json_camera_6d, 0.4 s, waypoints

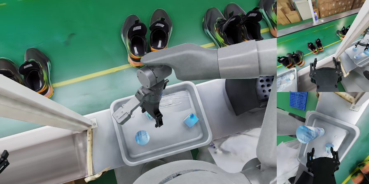R 46 92 842, 0 58 82, -62 -64 45, 70. L -380 160 581, 6 -67 74, 99 10 0, 70. Camera 942, 0 -22 -98
{"right": {"position": [0.046, 0.092, 0.842], "rotation": [-0.786, 0.505, -0.358, -0.619, -0.644, 0.450], "gripper": 0.070}, "left": {"position": [-0.380, 0.160, 0.581], "rotation": [0.077, -0.739, -0.669, 0.995, 0.100, 0.003], "gripper": 0.070}}

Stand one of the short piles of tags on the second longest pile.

{"right": {"position": [0.045, 0.064, 0.872], "rotation": [-0.829, 0.558, -0.033, -0.532, -0.770, 0.353], "gripper": 0.070}, "left": {"position": [-0.380, 0.160, 0.581], "rotation": [0.077, -0.739, -0.669, 0.995, 0.100, 0.003], "gripper": 0.070}}
